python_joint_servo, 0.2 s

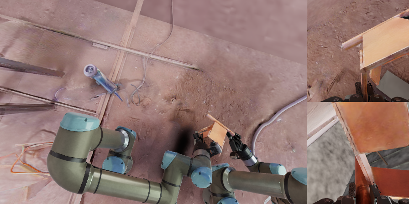R joints 26 -61 139 -55 -34 -158, 369 -242 135, 51 83 21, -73 29 62, 21. L joints 2 -103 125 -117 -58 -222, 289 -78 231, 53 -7 -84, -60 -73 -32, 6. Camera 206 158 1239, 17 6 -98, 32 -95 0
right.servo_j([0.459, -1.069, 2.420, -0.968, -0.590, -2.763])
right.gripper.move(0.021)
left.servo_j([0.027, -1.803, 2.183, -2.049, -1.008, -3.871])
left.gripper.move(0.006)

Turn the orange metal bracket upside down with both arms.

right.servo_j([0.490, -1.100, 2.377, -0.926, -0.634, -2.993])
right.gripper.move(0.000)
left.servo_j([-0.095, -1.817, 2.276, -2.024, -0.891, -4.057])
left.gripper.move(0.000)
